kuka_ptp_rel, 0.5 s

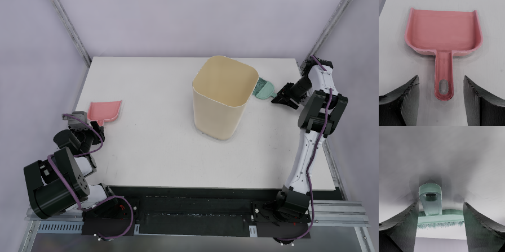R joints -17 150 135 -76 -13 112, 509 -389 14, 5 21 -98, -79 61 9, 55. L joints 34 79 10 51 27 6, 306 420 66, 96 8 -27, 9 -99 3, 56. Camera -122 13 835, 50 2 -87, 2 -100 -1

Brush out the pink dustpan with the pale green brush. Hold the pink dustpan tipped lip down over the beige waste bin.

R: PTP_REL {A1 -0.12, A2 -0.39, A3 -4.08, A4 4.09, A5 -0.20, A6 0.32}
R: GRIP(53.6)
L: PTP_REL {A1 -0.10, A2 8.28, A3 -1.13, A4 9.93, A5 -0.16, A6 0.10}
L: GRIP(54.3)
